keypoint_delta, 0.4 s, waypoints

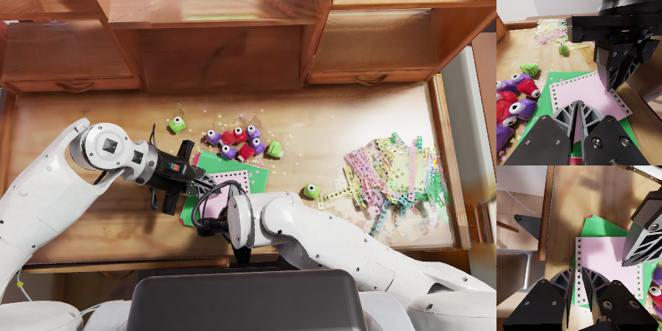R -35 809 69, -26 96 3, -11 -6 99, 10. L -71 802 142, 73 66 -18, -25 0 -97, 0. Camera 832, 0 97 23, 100 0 0

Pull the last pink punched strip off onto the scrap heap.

R498500494488498513498499504 L495500504
